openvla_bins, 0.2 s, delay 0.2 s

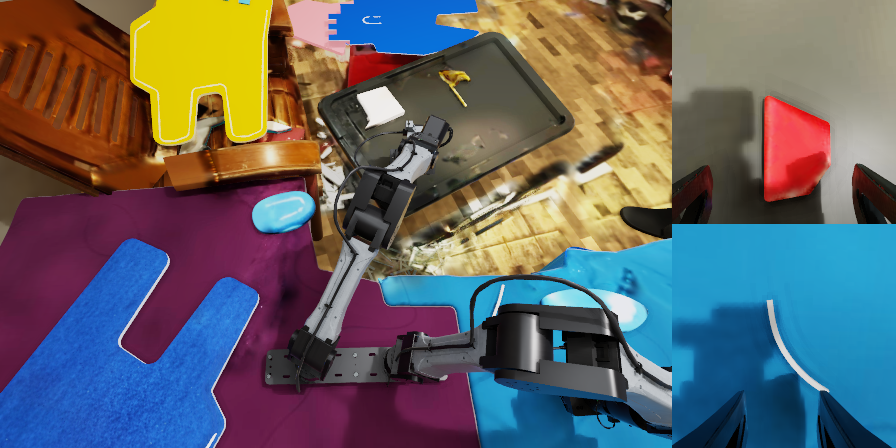R 459 318 710, 1 23 97, 100 -7 1, 41. L 211 -177 1044, 2 -11 99, 100 2 -2, 78. Camera 838, -2 -48 -88

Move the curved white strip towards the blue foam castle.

128 128 131 128 128 128 104 129 128 132 128 128 128 201
